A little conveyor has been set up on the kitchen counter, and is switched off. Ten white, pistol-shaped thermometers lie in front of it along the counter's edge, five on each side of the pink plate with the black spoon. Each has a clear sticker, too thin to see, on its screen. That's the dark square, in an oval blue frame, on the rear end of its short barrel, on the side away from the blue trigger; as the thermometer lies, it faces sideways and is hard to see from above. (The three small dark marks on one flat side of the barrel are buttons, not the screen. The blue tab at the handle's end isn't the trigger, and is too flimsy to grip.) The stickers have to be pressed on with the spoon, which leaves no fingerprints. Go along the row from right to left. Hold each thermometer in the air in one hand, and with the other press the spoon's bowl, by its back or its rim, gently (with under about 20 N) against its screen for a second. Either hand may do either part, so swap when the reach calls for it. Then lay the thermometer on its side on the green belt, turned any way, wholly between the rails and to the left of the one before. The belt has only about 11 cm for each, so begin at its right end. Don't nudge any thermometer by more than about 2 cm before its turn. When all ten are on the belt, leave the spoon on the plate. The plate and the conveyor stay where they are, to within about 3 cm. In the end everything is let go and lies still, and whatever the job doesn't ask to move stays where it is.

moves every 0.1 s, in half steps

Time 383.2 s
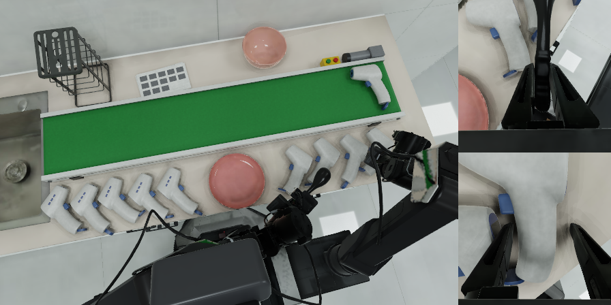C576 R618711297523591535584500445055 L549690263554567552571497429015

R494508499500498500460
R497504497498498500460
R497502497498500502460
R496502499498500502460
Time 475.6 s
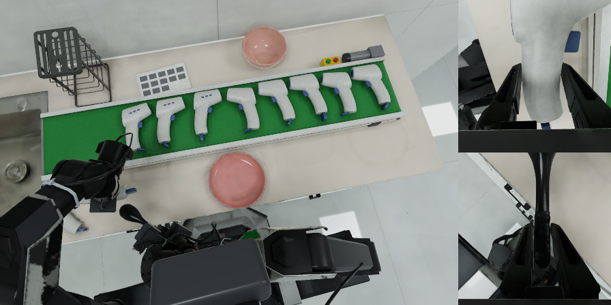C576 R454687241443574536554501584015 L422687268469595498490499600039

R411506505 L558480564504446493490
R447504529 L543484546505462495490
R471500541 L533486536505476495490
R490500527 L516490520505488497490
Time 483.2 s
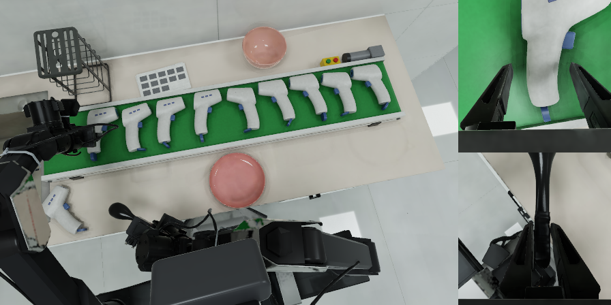C576 R451687245439573530544500590015 L399692309498591541600500504059

L466472390498456500500
L462494373498452500500
L462508361496450499500
L463510359498448500500
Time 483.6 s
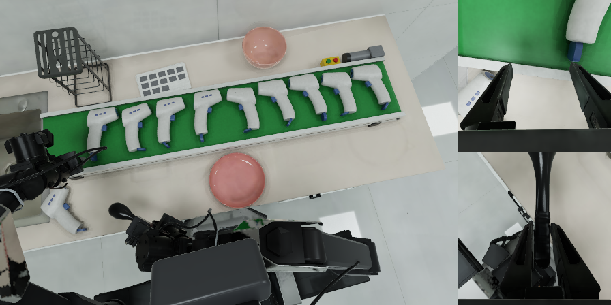C576 R451687245439573530544500590015 L391690285484591537592500539059

L464508361498448500500
L464508361498448500500
L466506374498454500500
L469506387498458500500
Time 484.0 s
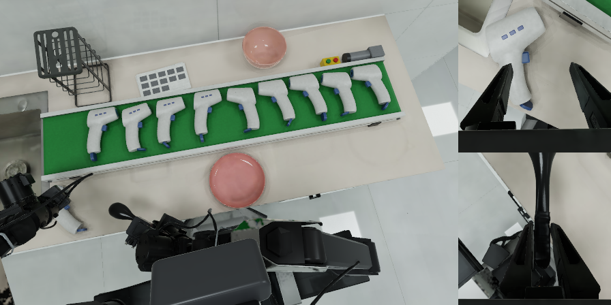C576 R451687245439573530544500590015 L384691260473592530574500568059

L477504417498468500500
L484504439498476500500
L493502468500488500500
L499502487
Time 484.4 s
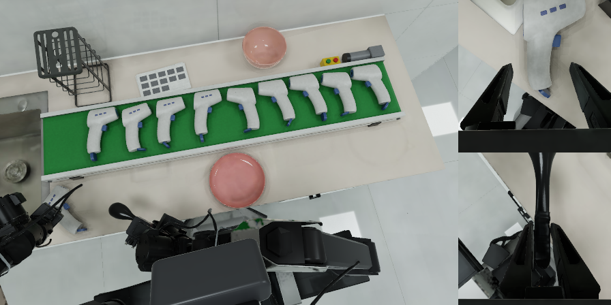C576 R451687245439573530544500590015 L381692251469592525564500577059

hold
hold
hold
L500528498
L498556498
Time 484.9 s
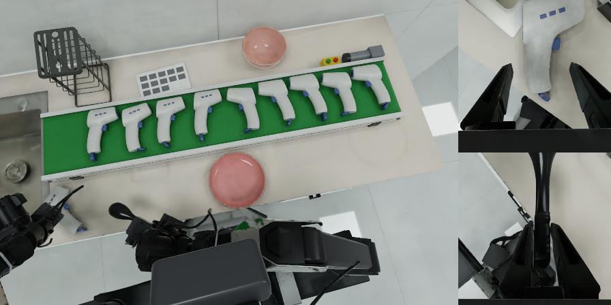C576 R451687245439573530544500590015 L380694251468591527564500577059

L501578494
L504584493497502497500
L503572495
L504558493
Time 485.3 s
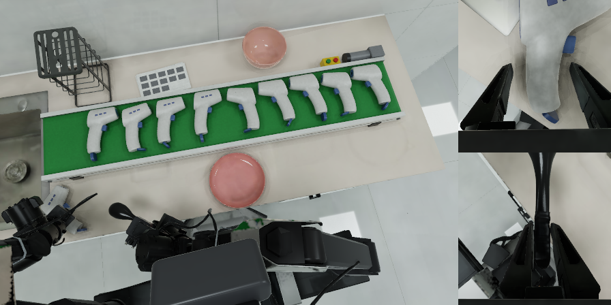C576 R451687245439573530544500590015 L380708251469591526564500577059

L503538497
L505526497
L504514499498500500460
L502506498498500500460
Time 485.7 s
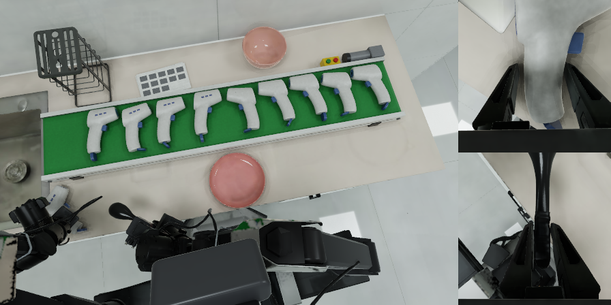C576 R451687245439573530544500590015 L381712250469592526564500577043

L502502500500500500460
L500502500500500500461
L500502500500500500461
L500502500500500500461
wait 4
L500474500
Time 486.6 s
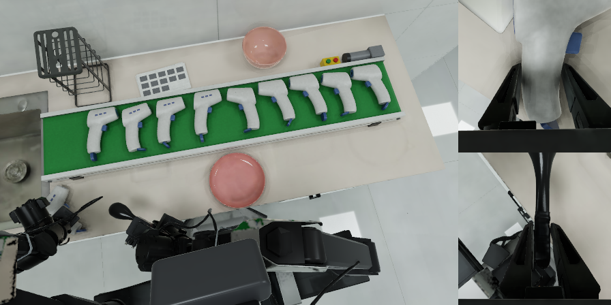C576 R451687245439573530544500590015 L381712250469592525564500577040

L500450500
L503412505502496500490
L502388517506492501490
L527406535506472499490
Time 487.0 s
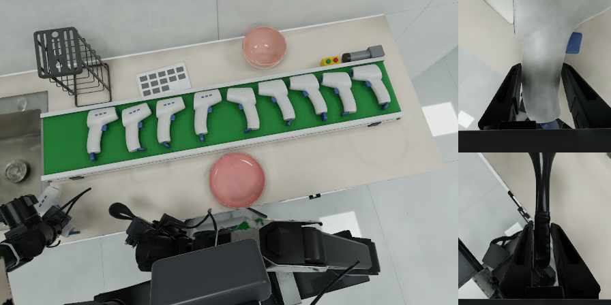C576 R451687245439573530544500590015 L383698249469593521557500582040

L550432552505454497490
L569460558502452492490
L571472558502450492490
R482502490 L573478559502450492490
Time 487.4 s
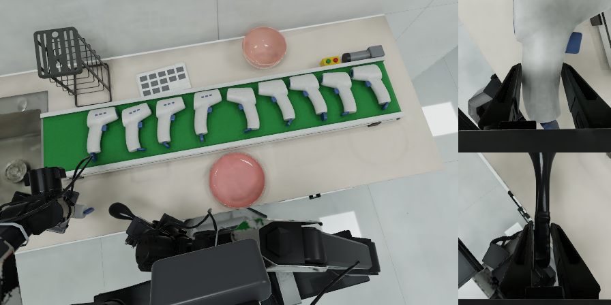C576 R451687245439574530544500590015 L395690259467594509520497598040

R465504480498502498490 L576478557502446492490
R443506478 L579476560502444492490
R434506484 L581476562500442490490
R441504506 L575478559500448492490
